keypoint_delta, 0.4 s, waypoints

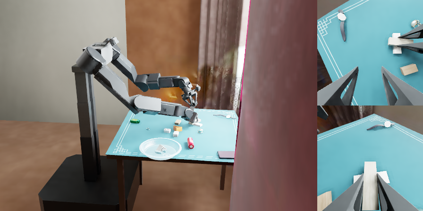R 246 780 1852, 55 62 55, 71 0 -71, 29. L 245 716 2000, 40 87 -30, -61 0 -79, 55. Camera 816, 0 34 94, 100 0 0

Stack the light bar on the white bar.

R502498501507499493494499506 L501500501496499496501501503
